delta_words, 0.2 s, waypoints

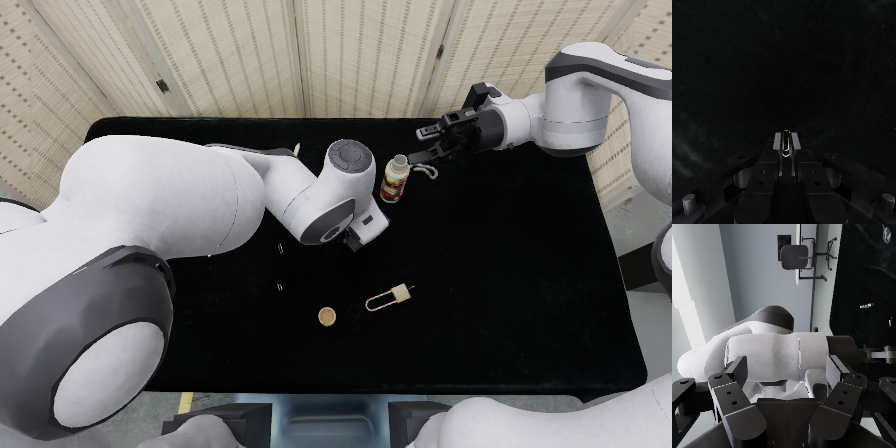R 154 573 405, -96 0 -28, 0 100 -1, 70. L 17 796 314, -1 100 -1, -77 -1 -63, 7. Camera 852, -1 92 40, 100 1 0

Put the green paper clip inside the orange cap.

R right 0 open 1 L left 20 up 13 near 58 tipaway 0 close 7
